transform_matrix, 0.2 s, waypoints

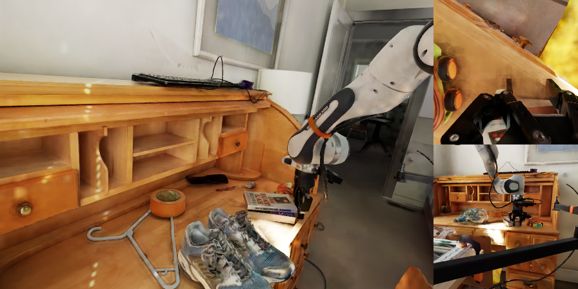R 510 -402 17, -3 0 -100, -50 87 1, 45. Camera 362 466 456, 50 -83 -26, -84 -54 10
matrix: -0.866 -0.499 -0.030 0.510 -0.499 0.867 -0.001 -0.402 0.026 0.014 -1.000 0.017; gripper: 0.045

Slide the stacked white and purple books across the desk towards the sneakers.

matrix: -0.866 -0.501 -0.001 0.534 -0.501 0.866 -0.003 -0.395 0.002 -0.002 -1.000 0.015; gripper: 0.046
